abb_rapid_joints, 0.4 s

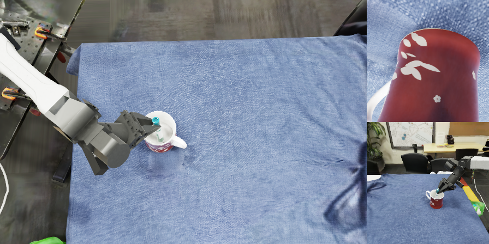R joints -22 149 139 -59 -31 113, 590 -102 116, 48 36 -80, -74 66 -15, 13. Camera 732 -307 905, -9 28 -95, 95 30 0
MoveAbsJ [-21.5,148.9,139.2,-58.8,-31.0,113.3], vmax, fine, tool0;
g_MoveTo 13.5;

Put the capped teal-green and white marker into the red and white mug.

MoveAbsJ [-21.5,149.0,139.4,-58.8,-31.0,113.3], vmax, fine, tool0;
g_MoveTo 35.9;
